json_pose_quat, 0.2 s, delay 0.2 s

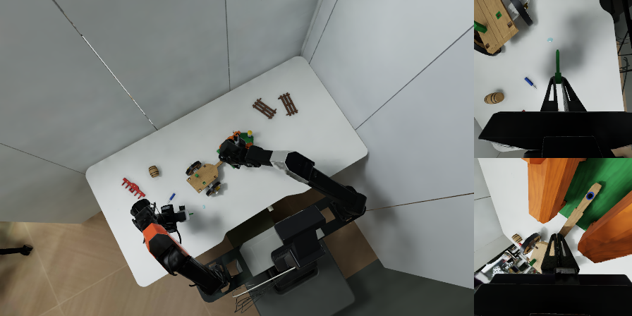R 428 61 49, 36 40 -84, -66 -53 -54, 0. L 284 333 110, -4 -46 -88, -96 26 -9, 10. Camera 119 148 1462, 20 -10 -98, -46 -89 0
{"right": {"position": [0.428, 0.061, 0.049], "rotation": [0.271, -0.869, 0.405, -0.083], "gripper": 0.000}, "left": {"position": [0.284, 0.333, 0.110], "rotation": [0.160, 0.581, -0.777, 0.179], "gripper": 0.010}}

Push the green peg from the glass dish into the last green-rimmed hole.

{"right": {"position": [0.426, 0.060, 0.047], "rotation": [0.267, -0.871, 0.405, -0.081]}, "left": {"position": [0.299, 0.304, 0.143], "rotation": [0.083, 0.483, -0.862, 0.131], "gripper": 0.000}}
